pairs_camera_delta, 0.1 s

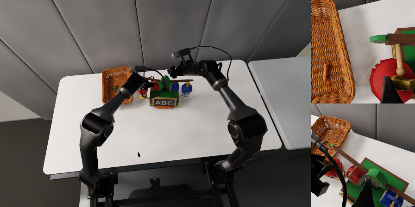R 96 -171 851, -45 -18 87, 84 -41 35, 66. L -76 -104 954, 2 -5 100, 100 8 -2, 26. Camera 982, -1 -47 -88

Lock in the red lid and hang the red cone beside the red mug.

R: position x=+0 y=+0 z=+0 rotation rx=-0.1 ry=+0.0 rz=+0.0 grip=+1 | L: position x=-1 y=+0 z=+1 rotation rx=+0.0 ry=+0.3 rz=+0.6 grip=-12
